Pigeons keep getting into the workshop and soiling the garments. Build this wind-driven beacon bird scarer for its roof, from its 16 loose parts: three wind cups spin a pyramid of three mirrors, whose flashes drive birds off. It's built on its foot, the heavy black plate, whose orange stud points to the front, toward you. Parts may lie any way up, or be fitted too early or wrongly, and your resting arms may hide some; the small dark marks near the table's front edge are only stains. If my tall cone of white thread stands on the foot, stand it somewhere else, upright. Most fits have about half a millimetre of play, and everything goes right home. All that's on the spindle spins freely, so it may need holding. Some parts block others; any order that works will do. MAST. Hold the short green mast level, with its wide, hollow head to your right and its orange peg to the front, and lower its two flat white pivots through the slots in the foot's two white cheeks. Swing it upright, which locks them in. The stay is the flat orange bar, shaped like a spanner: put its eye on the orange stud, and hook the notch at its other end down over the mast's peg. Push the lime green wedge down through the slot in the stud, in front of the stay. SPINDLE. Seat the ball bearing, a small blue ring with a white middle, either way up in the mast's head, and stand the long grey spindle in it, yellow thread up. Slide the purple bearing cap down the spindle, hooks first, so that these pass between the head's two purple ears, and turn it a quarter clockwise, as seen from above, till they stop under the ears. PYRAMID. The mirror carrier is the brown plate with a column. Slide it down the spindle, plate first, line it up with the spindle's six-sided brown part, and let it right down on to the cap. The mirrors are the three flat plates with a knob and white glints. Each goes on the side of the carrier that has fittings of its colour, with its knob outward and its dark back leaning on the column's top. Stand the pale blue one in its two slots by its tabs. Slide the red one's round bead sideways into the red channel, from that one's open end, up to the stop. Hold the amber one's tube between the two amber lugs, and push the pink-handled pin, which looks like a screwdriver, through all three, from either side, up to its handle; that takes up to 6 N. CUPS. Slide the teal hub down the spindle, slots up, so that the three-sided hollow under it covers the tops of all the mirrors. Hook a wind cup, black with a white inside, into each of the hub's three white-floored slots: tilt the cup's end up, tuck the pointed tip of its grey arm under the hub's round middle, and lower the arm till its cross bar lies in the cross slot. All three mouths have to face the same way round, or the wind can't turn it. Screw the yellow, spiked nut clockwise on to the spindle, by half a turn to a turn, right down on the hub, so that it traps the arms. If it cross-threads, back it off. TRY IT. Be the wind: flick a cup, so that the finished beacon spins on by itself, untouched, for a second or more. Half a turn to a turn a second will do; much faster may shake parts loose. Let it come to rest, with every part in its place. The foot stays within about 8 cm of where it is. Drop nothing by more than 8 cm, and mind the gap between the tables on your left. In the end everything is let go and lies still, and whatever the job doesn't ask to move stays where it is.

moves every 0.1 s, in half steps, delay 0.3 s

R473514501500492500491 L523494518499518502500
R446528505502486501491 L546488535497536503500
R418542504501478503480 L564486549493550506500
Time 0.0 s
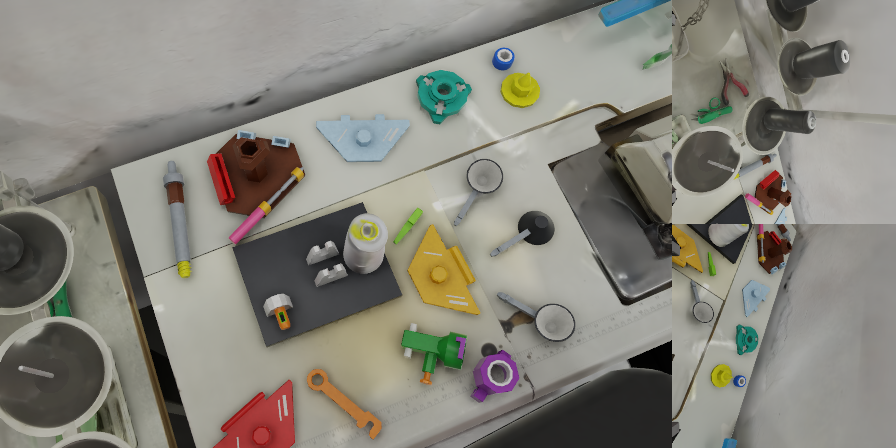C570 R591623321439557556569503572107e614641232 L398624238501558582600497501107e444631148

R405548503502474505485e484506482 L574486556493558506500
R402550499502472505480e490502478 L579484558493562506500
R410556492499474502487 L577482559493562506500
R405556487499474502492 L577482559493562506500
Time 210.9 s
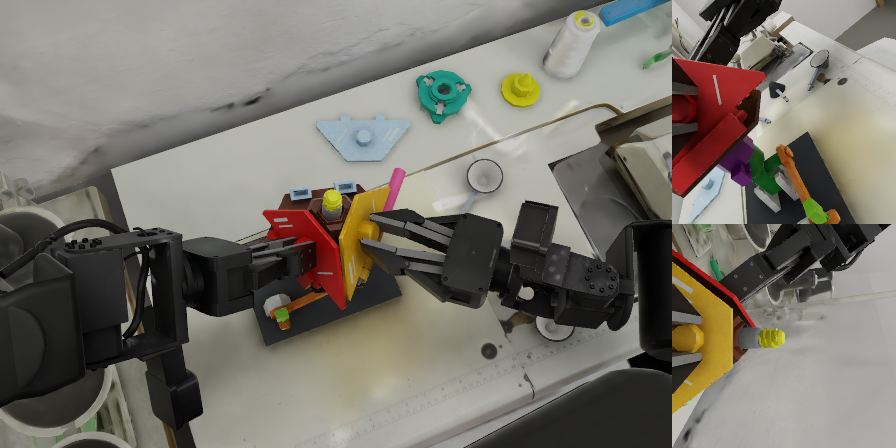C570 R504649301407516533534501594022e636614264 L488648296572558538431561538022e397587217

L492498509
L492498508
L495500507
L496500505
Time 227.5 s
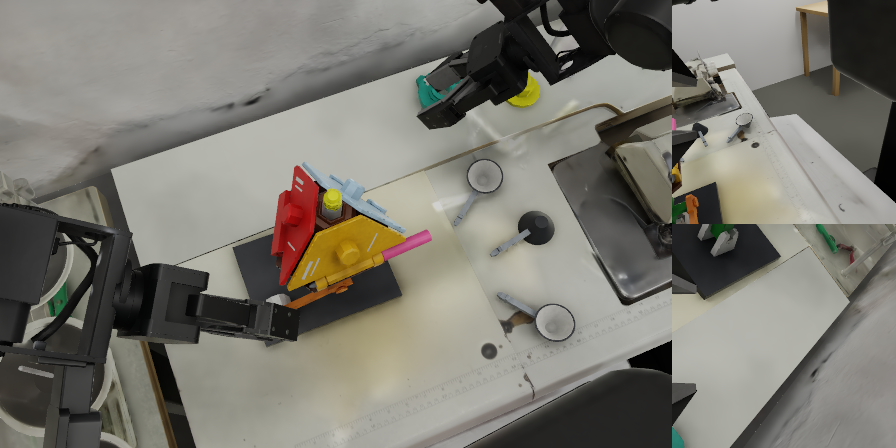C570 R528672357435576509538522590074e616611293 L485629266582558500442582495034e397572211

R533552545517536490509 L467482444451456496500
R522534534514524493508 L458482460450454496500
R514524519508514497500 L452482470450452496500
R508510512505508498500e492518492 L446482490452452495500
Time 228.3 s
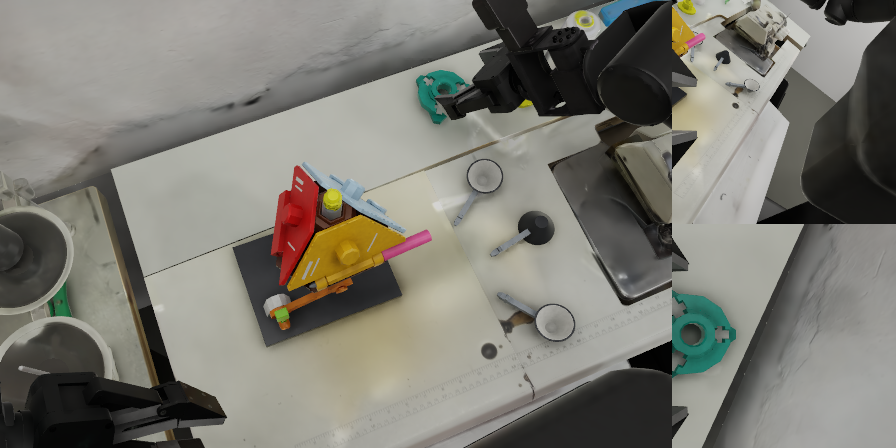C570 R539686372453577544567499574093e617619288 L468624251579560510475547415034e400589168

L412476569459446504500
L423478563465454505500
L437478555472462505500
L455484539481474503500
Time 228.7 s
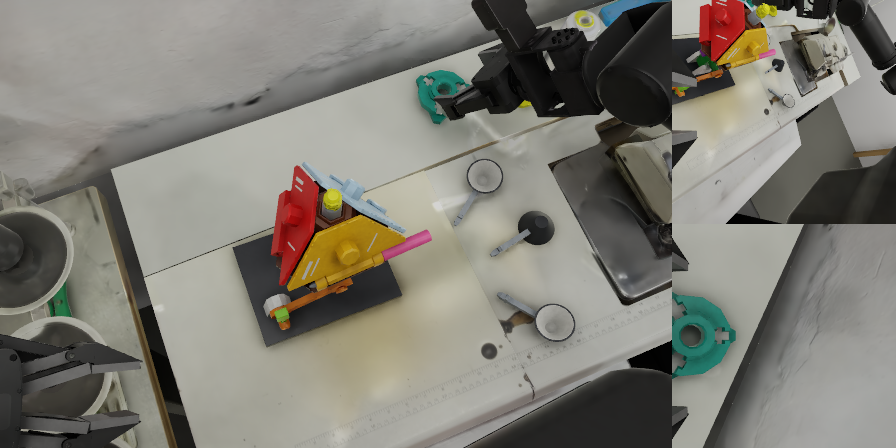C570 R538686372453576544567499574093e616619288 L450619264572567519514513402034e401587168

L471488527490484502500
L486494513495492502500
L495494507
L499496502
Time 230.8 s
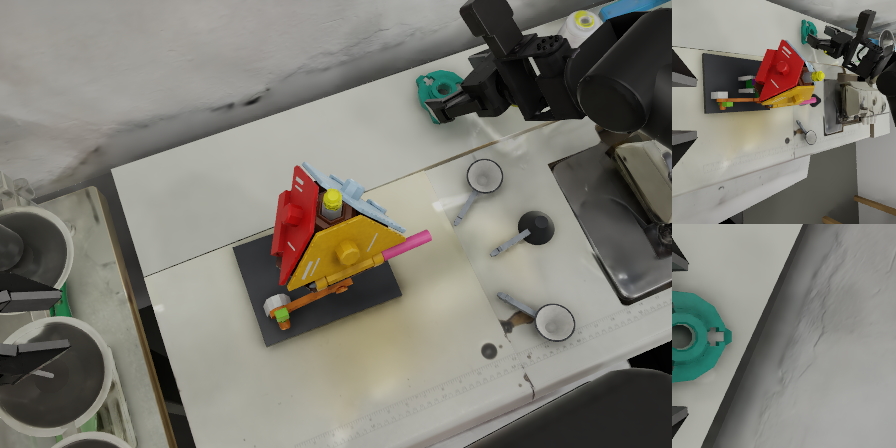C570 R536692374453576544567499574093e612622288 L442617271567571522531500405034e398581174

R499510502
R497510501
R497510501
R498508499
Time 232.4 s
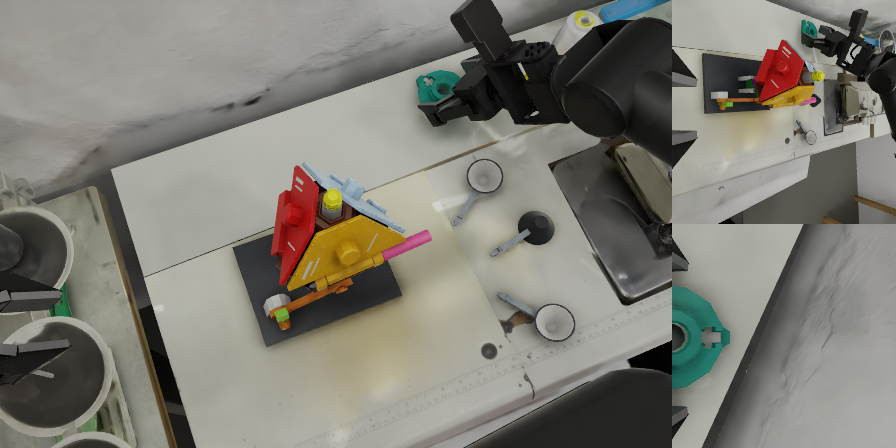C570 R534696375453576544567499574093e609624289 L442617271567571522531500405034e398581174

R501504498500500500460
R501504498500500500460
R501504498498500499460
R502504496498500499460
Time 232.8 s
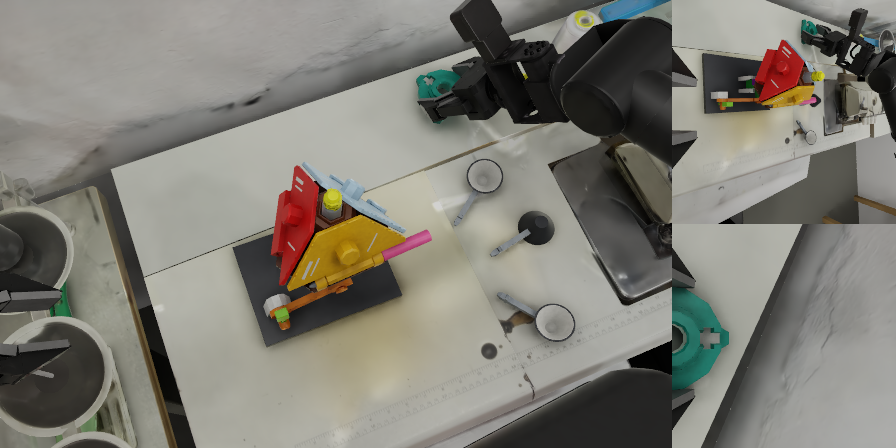C570 R534696375452576544567500574074e609624289 L442617271567571522531500405034e398581174

R501504498
R501504498
hold
hold
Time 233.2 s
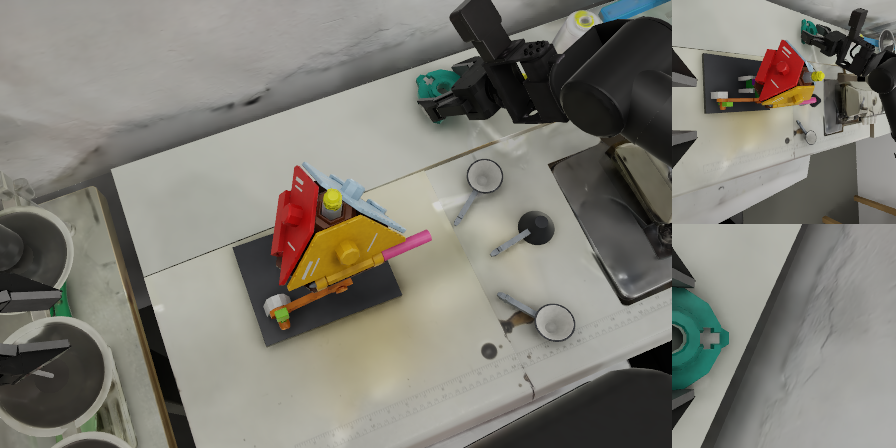C570 R534696375453577543567500574074e609623289 L442617271567571522531500405034e398581174

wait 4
R501482498
R501462498
R496434498502496501490
R490416498504492502490
R476406474506476502490
R463404449506460502490
R460406437504454502490
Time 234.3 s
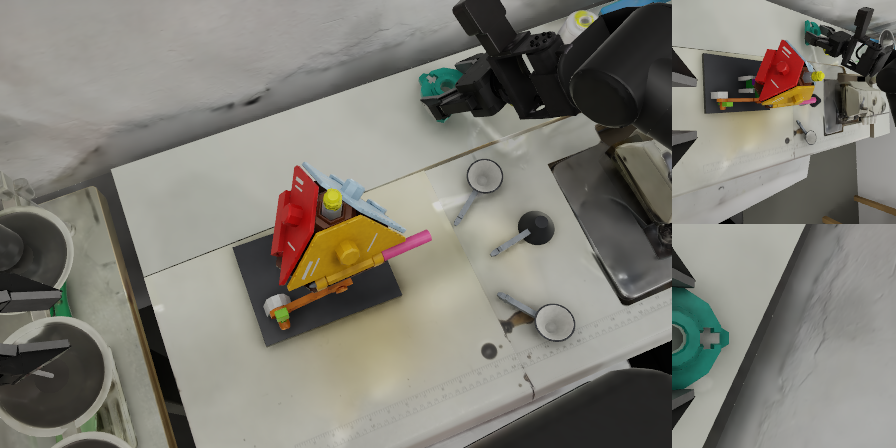C570 R534688372452578541565501576074e612620290 L442617271567571522531500405034e398581174

R458408436504454502490
R460408437506456501490
R459408434506454501490
R459408434504454502490
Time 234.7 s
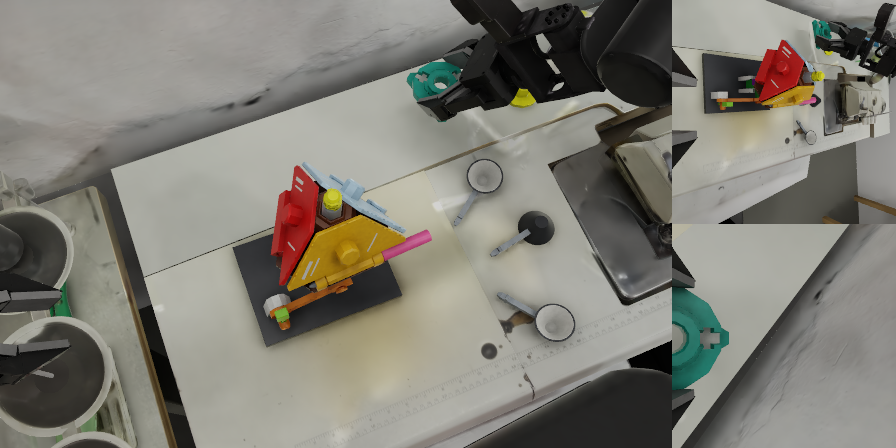C570 R525668358440577522536501593074e618610292 L442617271567571522531500405034e398581174

R459406434504454502490
R459406434506454502490
R459408434506456502490
R459408434506456502490
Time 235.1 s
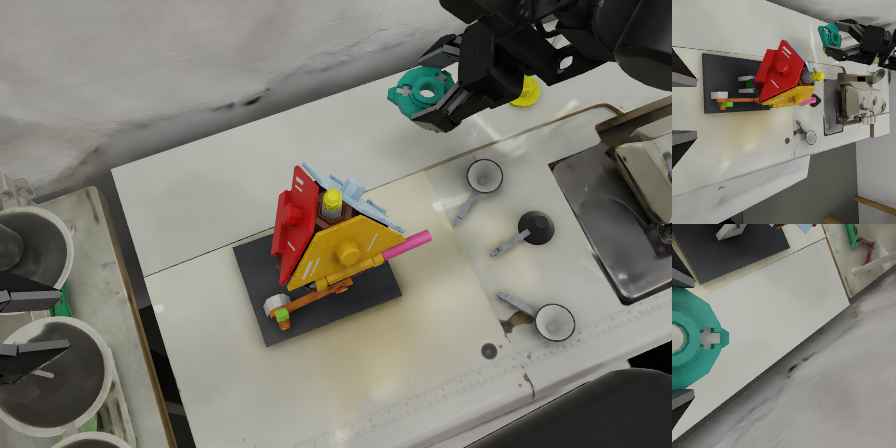C570 R518651343435576501502501600074e620603295 L442617271567571522531500405034e398581174

R459408434506454502490
R457408433506454502490
R458408432505454504490
R456410431505452504490
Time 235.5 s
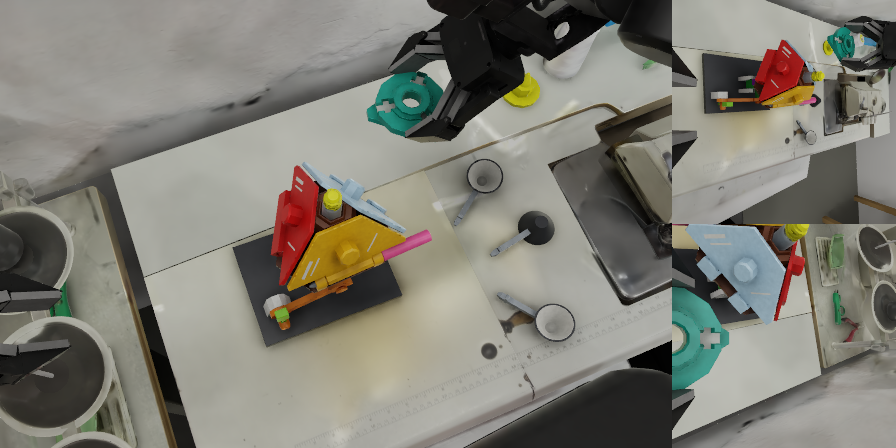C570 R510635328438576481470500595074e616598300 L442617271567571522531500405034e398581174

R458414432506454502490
R457452433505454504490
R457488438505454504490e444514524
R464528447502462501490e450528515
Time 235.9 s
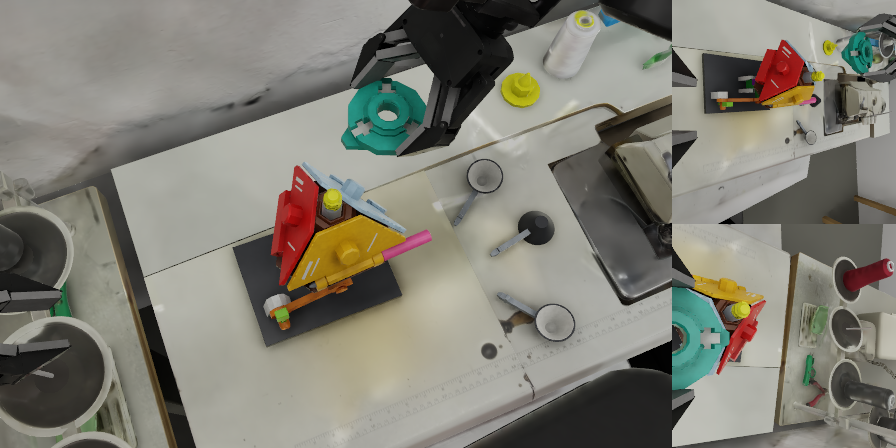C570 R503620315446576464444499583074e609596305 L442617271567571522531500405034e398581174

R465544454500468500490
R478540471500478500490
R485526480499486502490
R493510491500494500490
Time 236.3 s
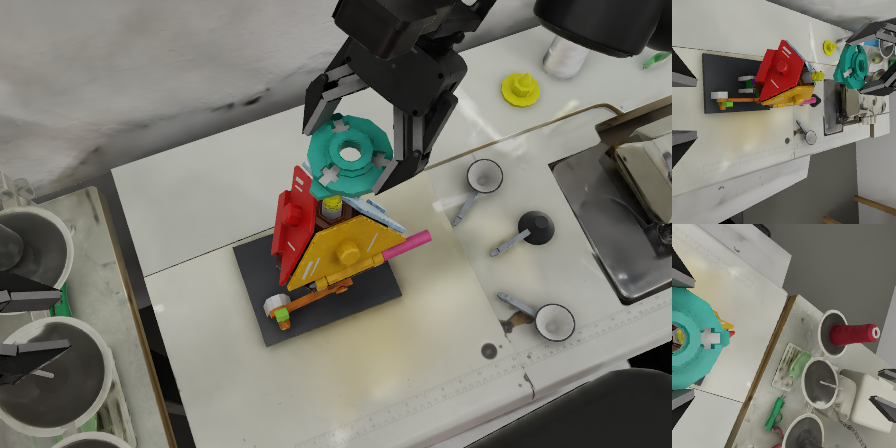C570 R495624303458576451422496562074e599599309 L442617271567571522531500405034e398581174

R497502497
hold
R499496502
R499496502
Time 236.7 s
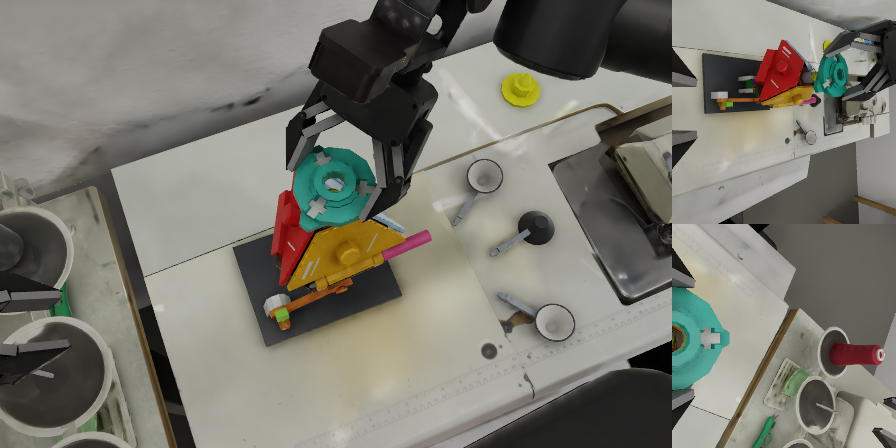C570 R494627301460576448419497559074e597601309 L442617271567571522531500405034e398581174

R499496502
R498496499
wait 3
R500500500
R500502500
R500504500
R500506500
R500508500
R500510500
R500510500
R502510501
R502510501
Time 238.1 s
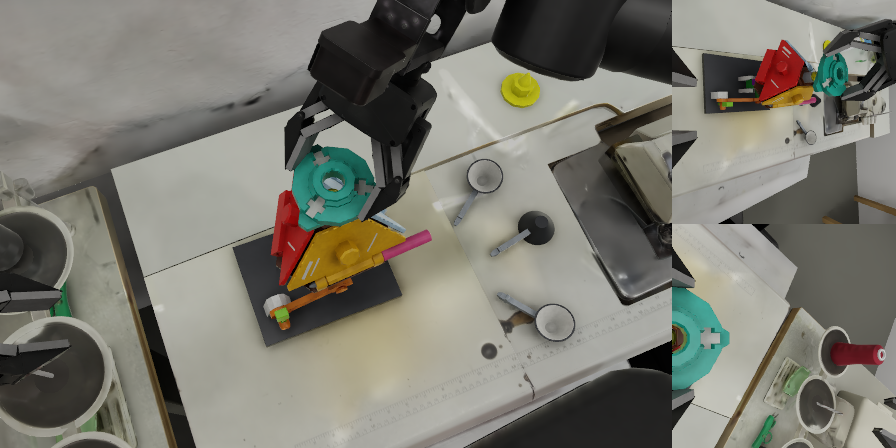C570 R494627302460576449419496558074e597601309 L442617271567571522531500405034e398581174

R502510501
R502510501
R501508503
R501508503
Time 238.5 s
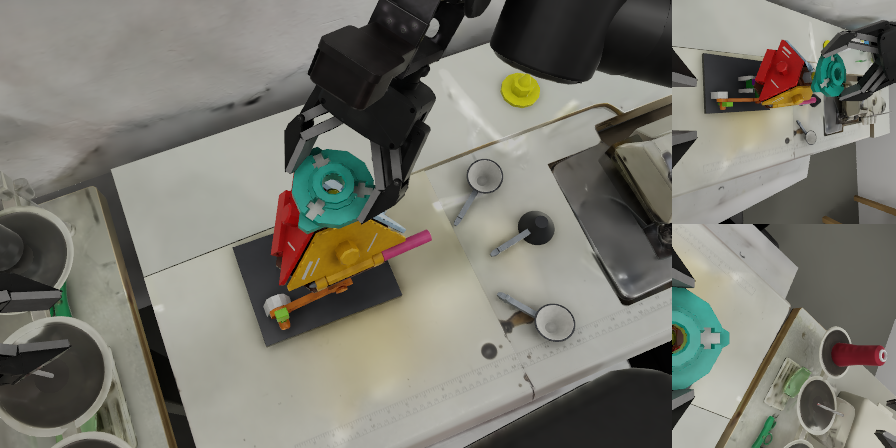C570 R494628301460576449419496558074e597601309 L442617271567571522531500405034e398581174

R502510501
R500510500
R502510501
R502510501
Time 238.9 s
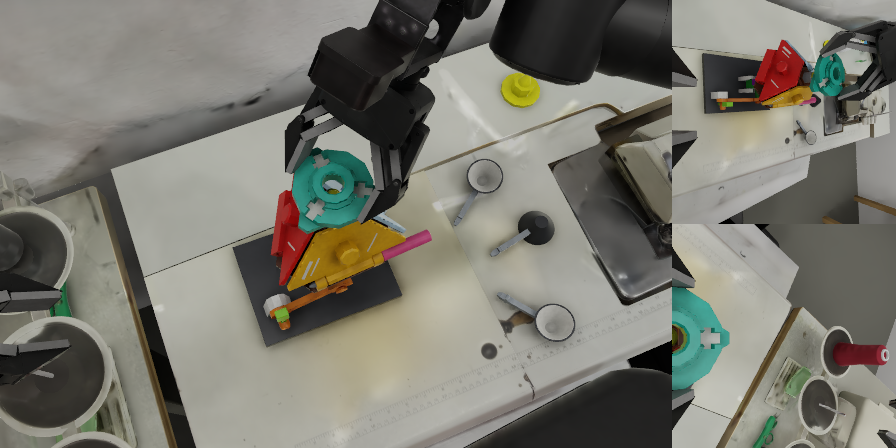C570 R493629302460576449419496558074e597602309 L442617271567571522531500405034e398581174

R500510500
R502510501
R502510501
R502510501
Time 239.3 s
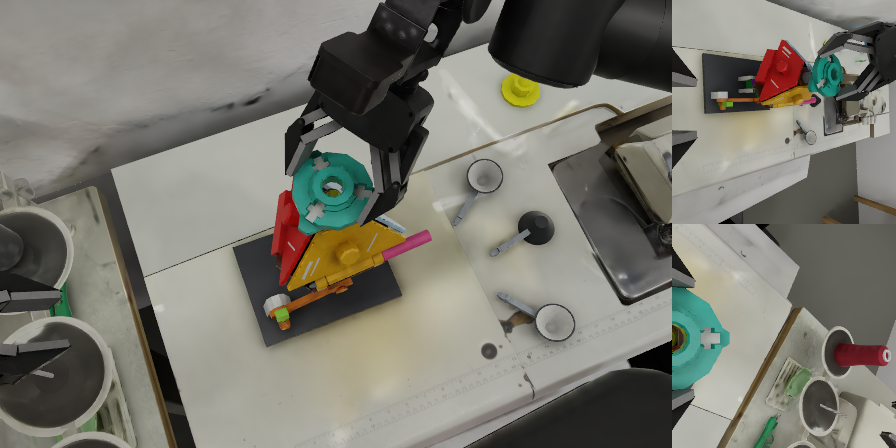C570 R493630302460576449419496558074e597602309 L442617271567571522531500405034e398581174

R502510501
R502510501
R502510501
R501510503
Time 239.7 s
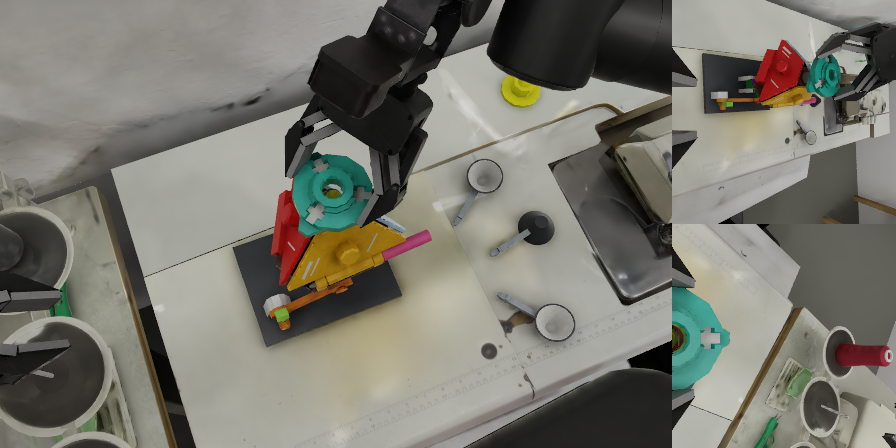C570 R493631301460576449419496558074e597602308 L442617271567571522531500405034e398581174

R501510503
R502510501
R502510501
R502510501
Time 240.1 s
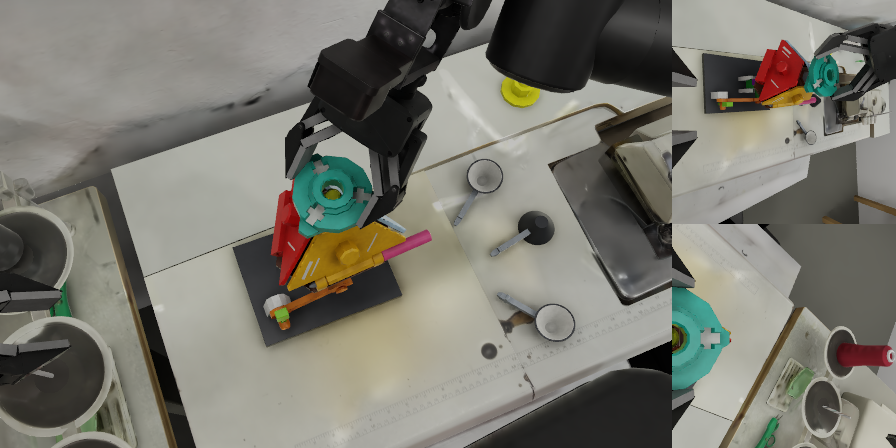C570 R493632302460576449419496558074e597603308 L442617271567571522531500405034e398581174

R502510501
R502510501
R502510501
R502510501
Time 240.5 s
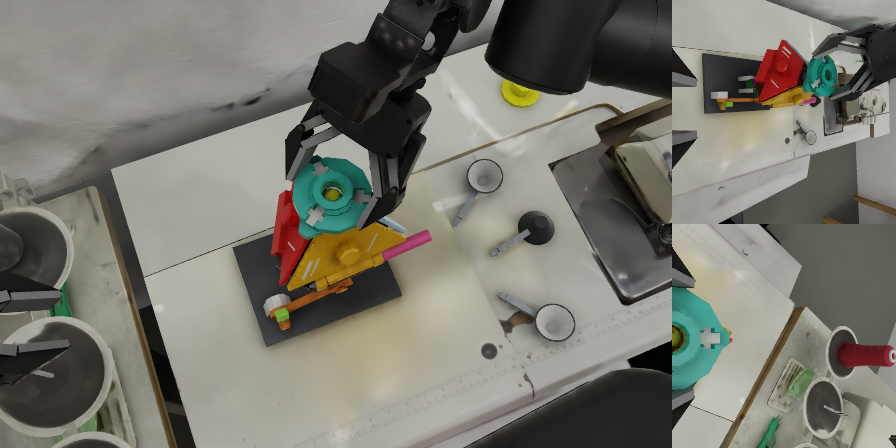C570 R493633302460576449419496558074e597603308 L442617271567571522531500405034e398581174

R502510501
R502512501
R502510501
R502510501
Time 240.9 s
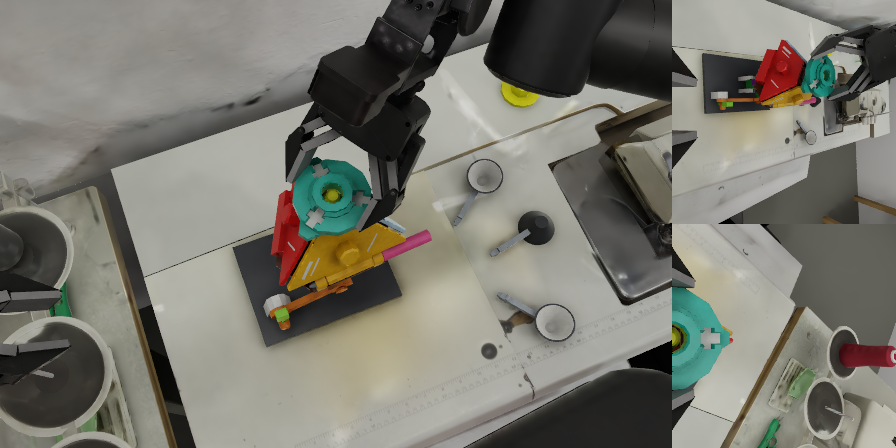C570 R493634302460576449419496558074e597603308 L442617271567571522531500405034e398581174

R501510503
R502510501
R502510501
R502510501
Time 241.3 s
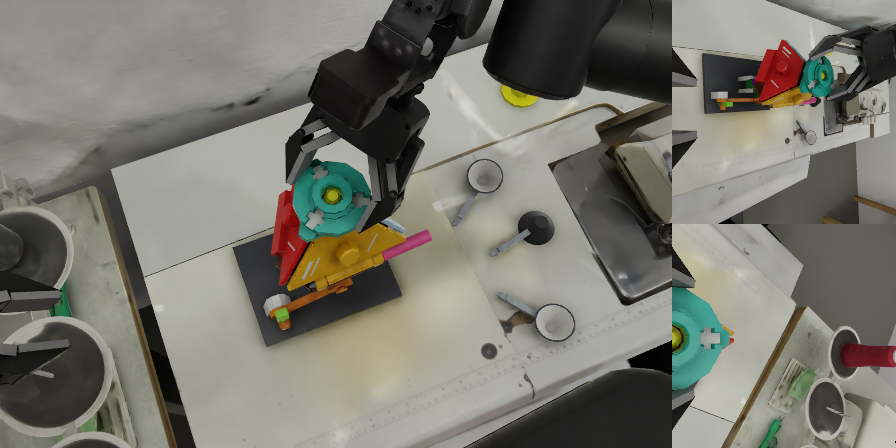C570 R493635302460576449419496558074e597604308 L442617271567571522531500405034e398581174

R502510501
R502510501
R502510501
R502510501
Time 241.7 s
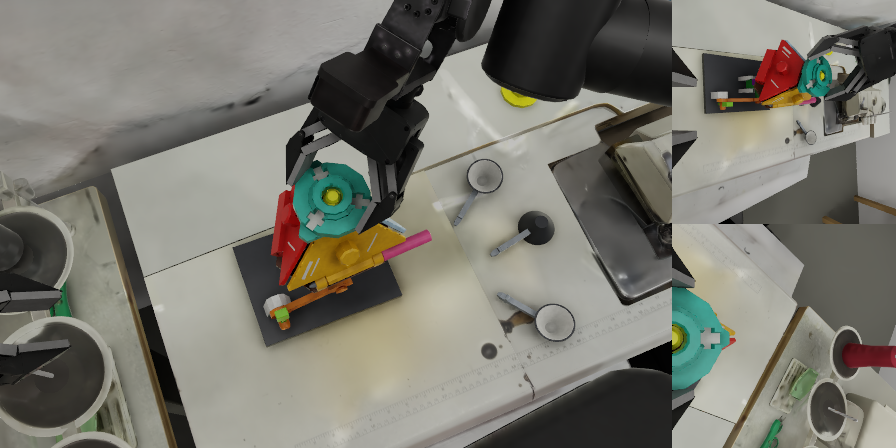C570 R493636302460576449419496558074e597604308 L442617271567571522531500405034e398581174

R502510501
R502510501
R502510501
R502512501
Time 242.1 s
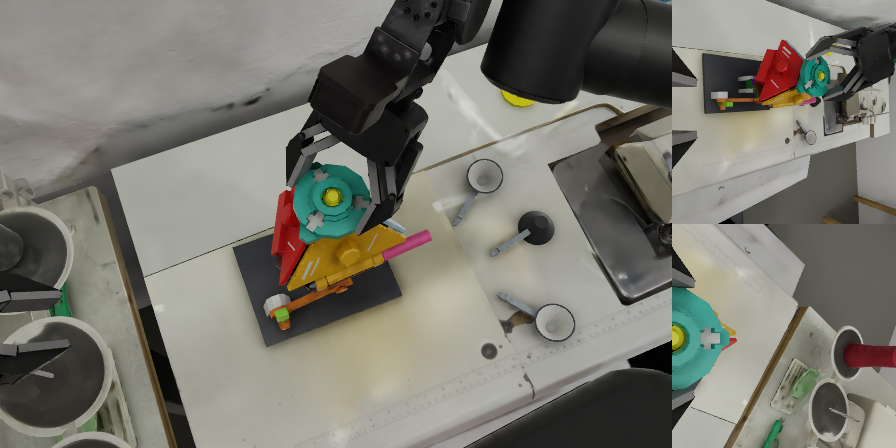C570 R493637302460576449419496558074e597604307 L442617271567571522531500405034e398581174

R502512501
R502510501
R500508500
R500510500
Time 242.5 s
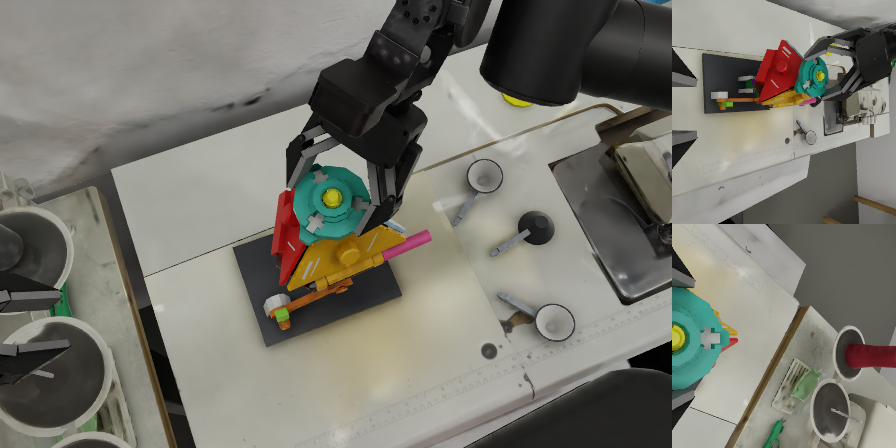C570 R493638302460576449419496558074e597605307 L442617271567571522531500405034e398581174

R500510500
R502510501
R500510500
R500510500
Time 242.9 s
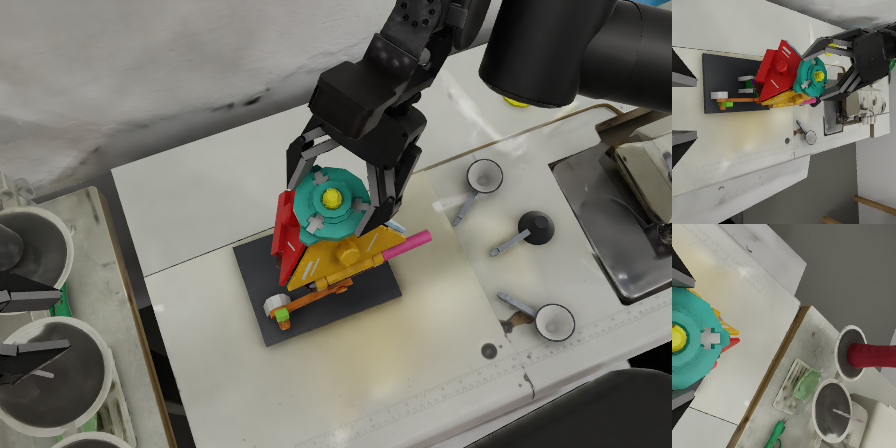C570 R493639302460576449419496558074e597605307 L442617271567571522531500405034e398581174

R501510498
R501510498
R503510499
R502508501
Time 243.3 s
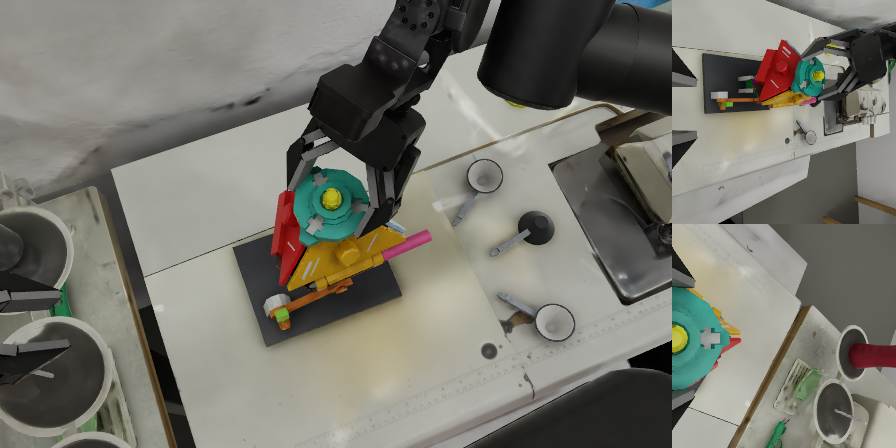C570 R493640302460576449419496558074e597606307 L442617271567571522531500405034e398581174

R502506501
R502506501
R502504501
R502504501
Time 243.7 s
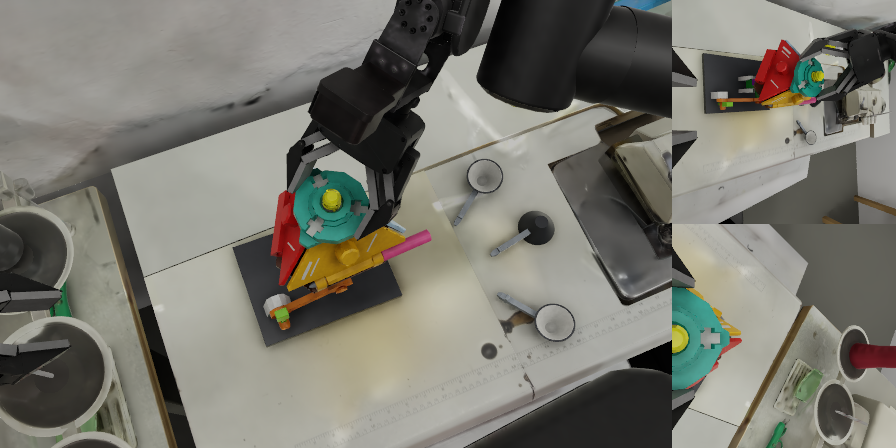C570 R493640302460576449419496558074e597606307 L442617271567571522531500405034e398581174

R500504500
hold
hold
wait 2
R500500500500498500514
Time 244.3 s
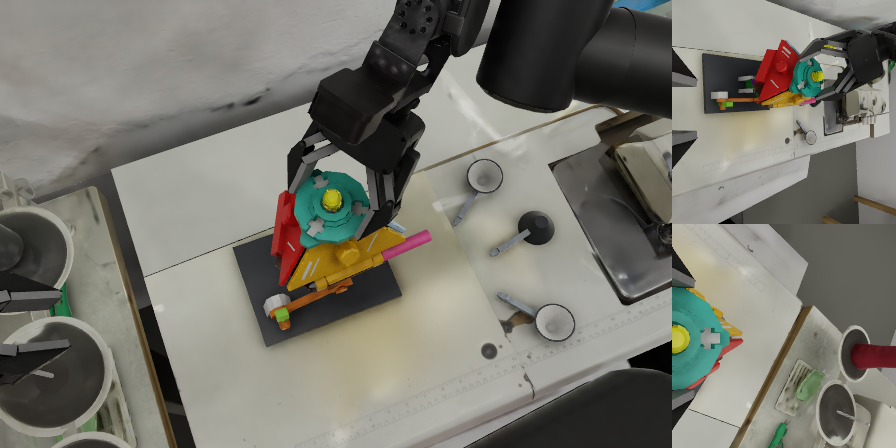C570 R493641302460576449419496558074e597606307 L442617271567571522531500405034e398581174

R500500500500498500514
R500500500500500500512
hold
hold
hold
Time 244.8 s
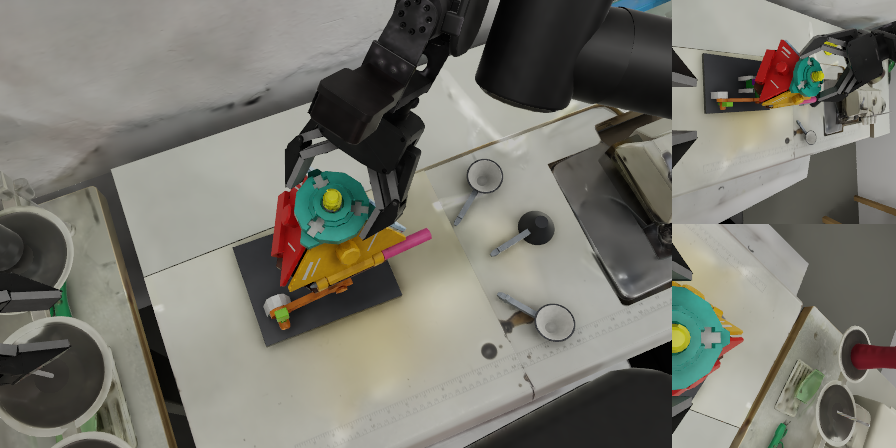C570 R493641302460576449419496558086e597606307 L442617271567571522531500405034e398581174

hold
R509484510
R517468521
R525456537
R529452543
R548488556503508499481
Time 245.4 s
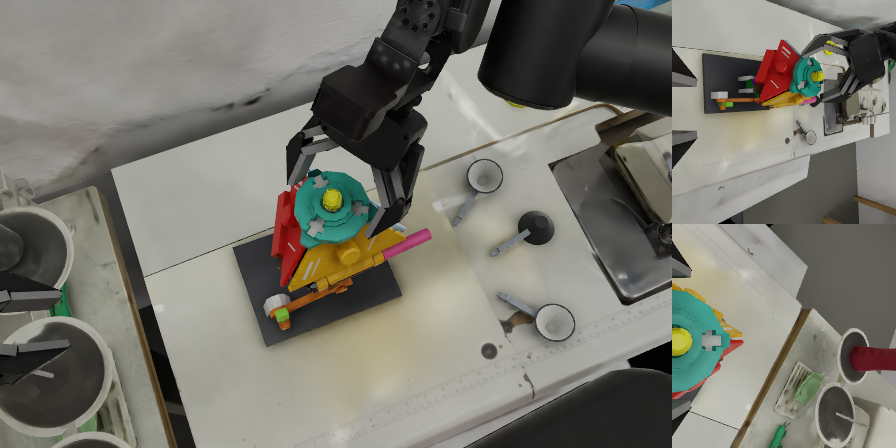C570 R495638303460576448418497558086e599605307 L442617271567571522531500405034e398581174

R565526565503512499481
R580552567500516496466
R581556565500516496476
R581560555502516496465
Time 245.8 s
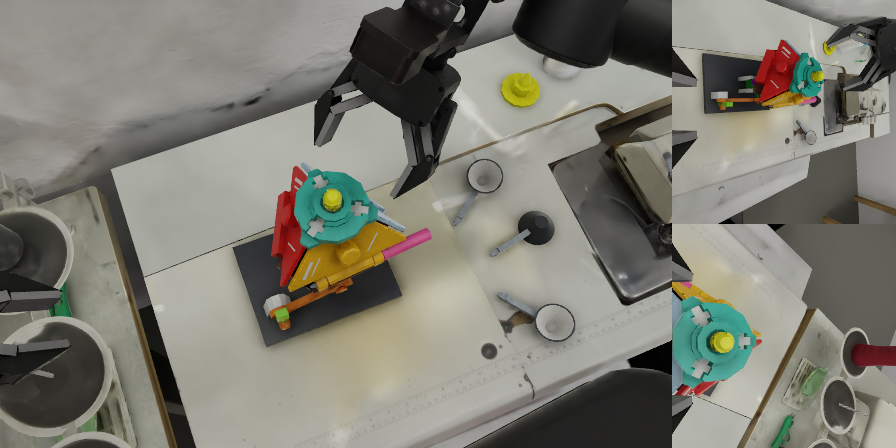C570 R506637315458576451421496561067e606601305 L442617271567571522531500405034e398581174

R580562546502516494476
R583566529501516494482
R583570519502516496492
R587578501500514496500
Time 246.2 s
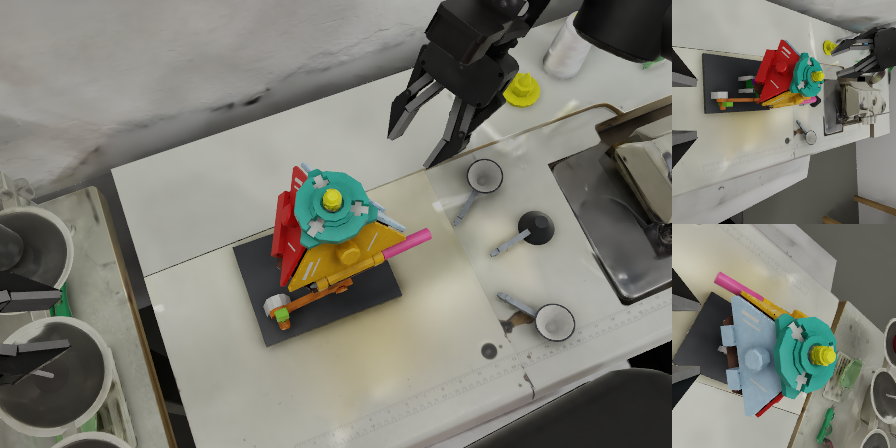C570 R522649325455578457428497569029e617600298 L442617271567571522531500405034e398581174

R588580488500514496500
R587582481501514494500
R587582475499514493500
R586582472500514496500
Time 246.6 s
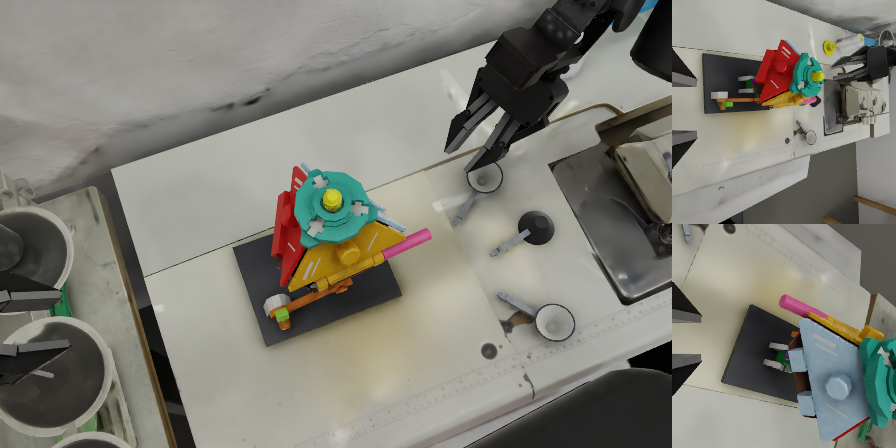C570 R539663326452580463436497577024e626598291 L442617271567571522531500405034e398581174

R588584473500514496500
R580572476499512493500
R566560478498510495500
R545540487499508497500
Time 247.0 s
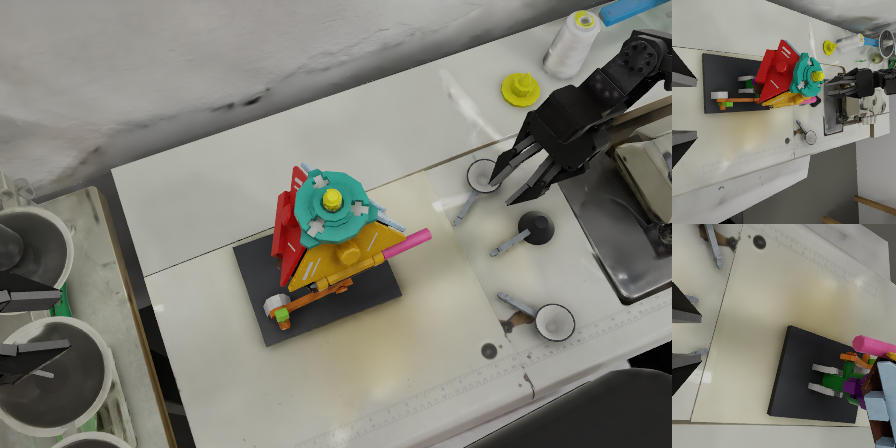C570 R555679321451581469443497582024e633594284 L442617271567571522531500405034e398581174

R533530490499506497500
R517514496
R510506498
R504502500
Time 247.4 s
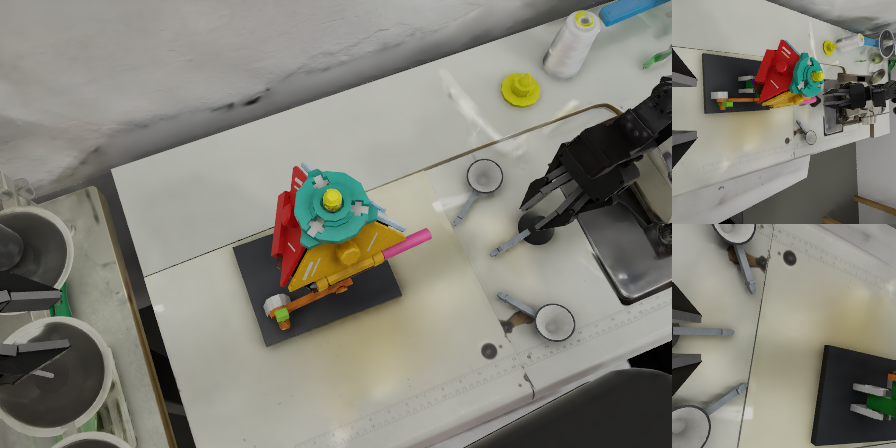C570 R563686319451582471447498585024e635593282 L442617271567571522531500405034e398581174

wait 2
R499512497
R497520497
R492522494
R493518495
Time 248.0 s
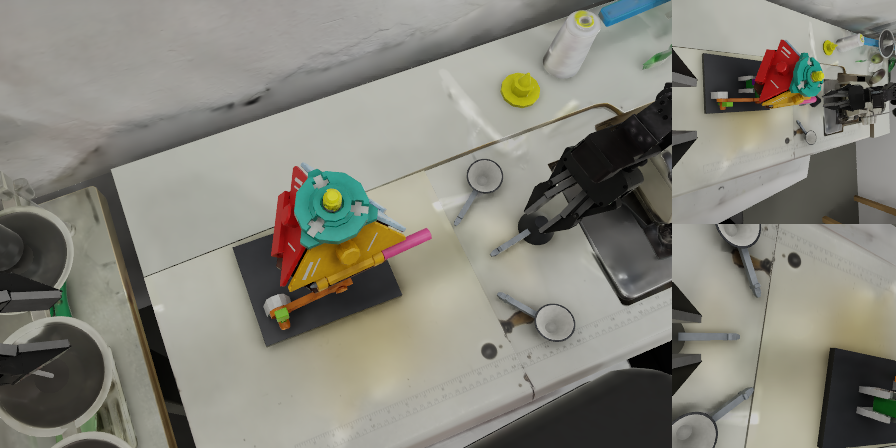C570 R563687319451582471448498585024e635593281 L442617271567571522531500405034e398581174

R495516496
R495516496
R495514496
R496512498
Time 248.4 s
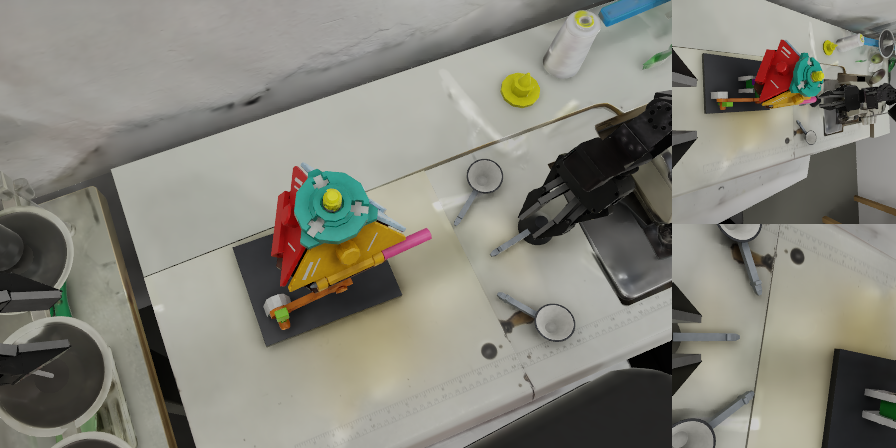C570 R562691318451582471448498585024e634595282 L442617271567571522531500405034e398581174

R498512499
R496512498
R497510497
R497510497
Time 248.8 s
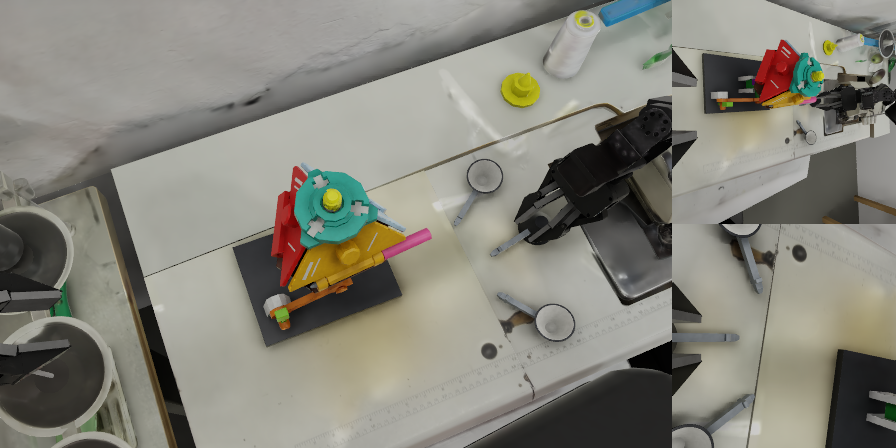C570 R561693318451582471448499585024e633597282 L442617271567571522531500405034e398581174

R497510497
R497508497
R496508498
R498508499
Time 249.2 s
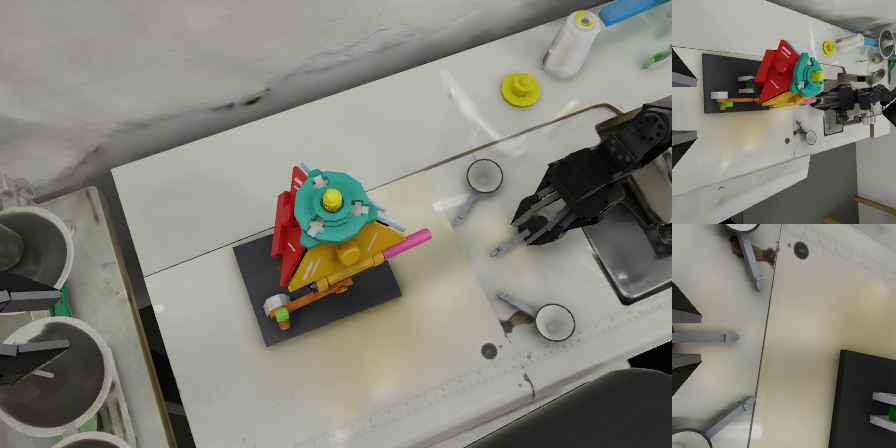C570 R561695317451582471448499585024e633598283 L442617271567571522531500405034e398581174

R498506499
R498506499
R498506499
R499506497
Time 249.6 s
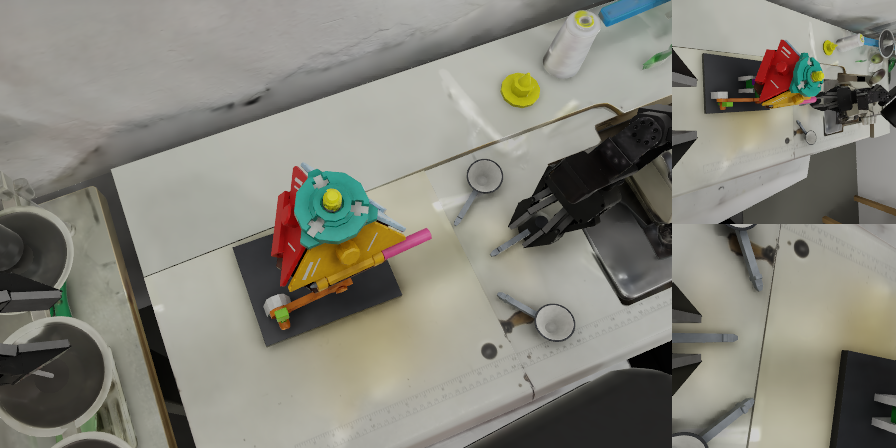C570 R560696317451582471448499585024e632599283 L442617271567571522531500405034e398581174

R499506497
R498506499
R498508499
R498506499
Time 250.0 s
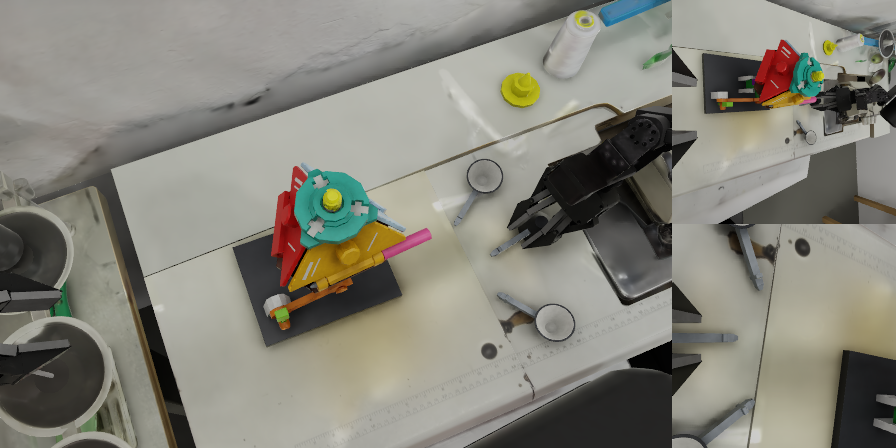C570 R560697317451582471448499585024e632599283 L442617271567571522531500405034e398581174

R497506497
R498506499
R498504499501500498476
R500502500501500498476
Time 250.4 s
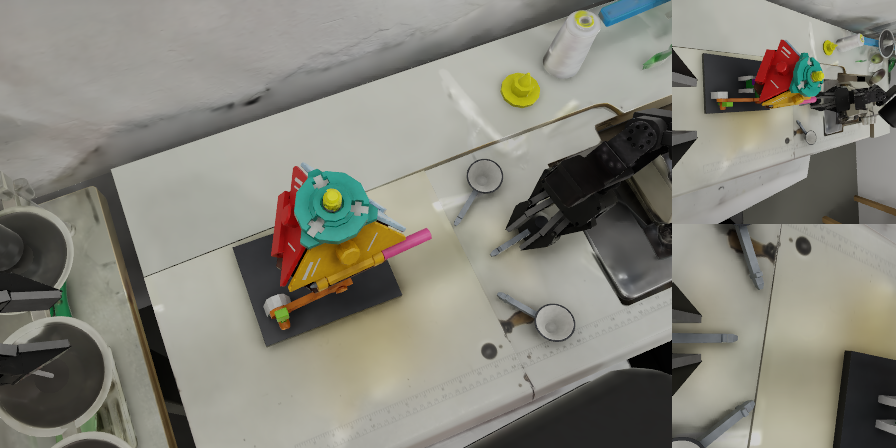C570 R560698317451582471448498585024e632600283 L442617271567571522531500405034e398581174

R498500499500498500487
R500500500500500500493
R498500499500500500493
R498500499500500500493
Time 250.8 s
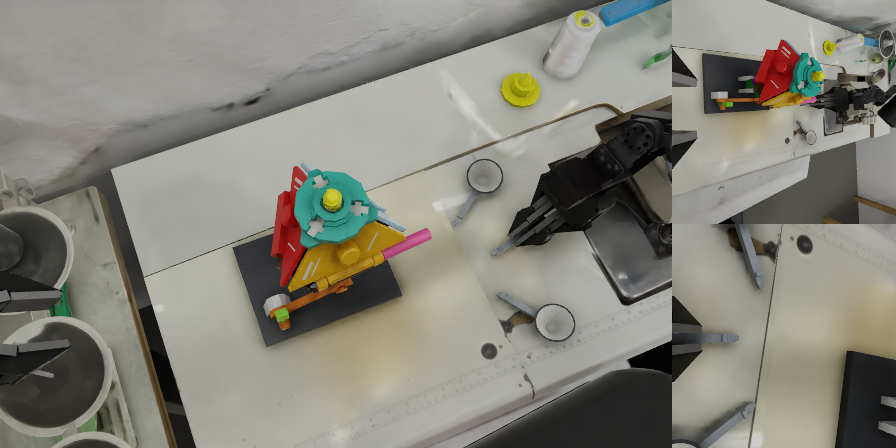C570 R560698316452583471447499585008e632600283 L442617271567571522531500405034e398581174

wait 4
R500480500
R500460500
R501440498499502502493
R501430492
R508428462492506508493
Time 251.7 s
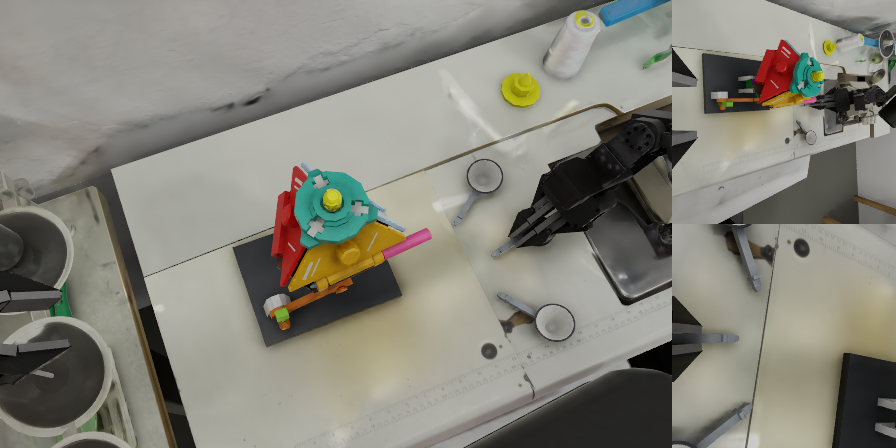C570 R560693315451582471448499585008e634596282 L442617271567571522531500405034e398581174

R513428436488512512493
R520434417484514513493
R522434409483514514493
R523436416480516511493
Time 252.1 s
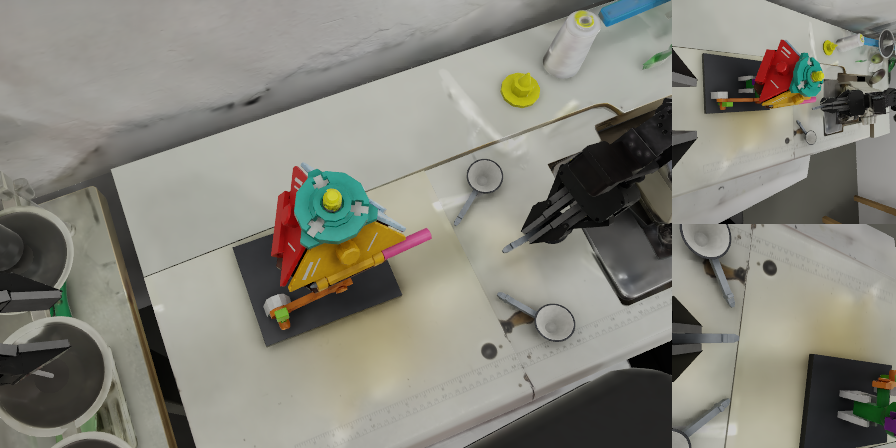C570 R560680309445578470452500588008e638585278 L442617271567571522531500405034e398581174

R523436423477518508493
R520436439475522502493e496412474
R522438449470524498493e487412479
R522440464465526491493
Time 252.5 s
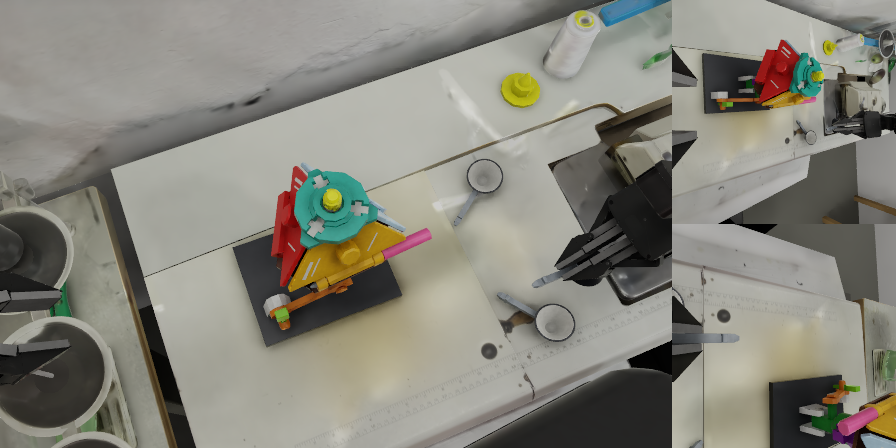C570 R564666293435568467463509592008e641568270 L442617271567571522531500405034e398581174

R521440476460528487493
R518440493457530484493
R519442502452532479493
R510446511454530480493
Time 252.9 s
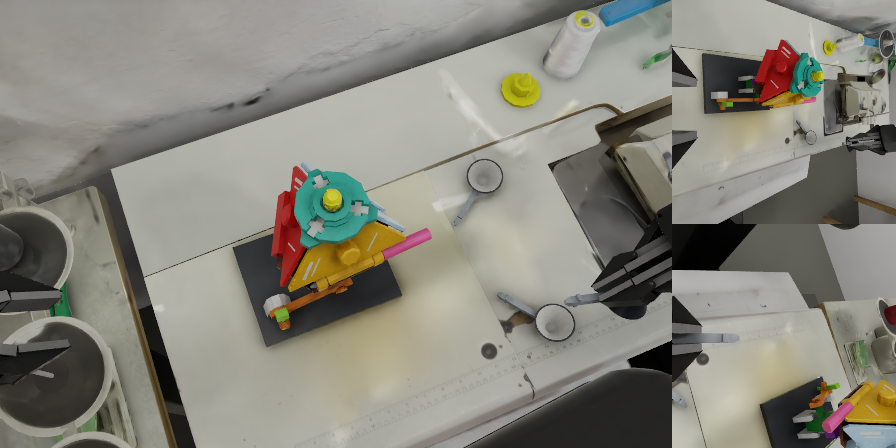C570 R569652285430562463487539591008e639550265 L442617271567571522531500405034e398581174

R502448516456528481493
R481452520460524487493e469468526
R463458525464520493493e473482536
R443468532470516500493
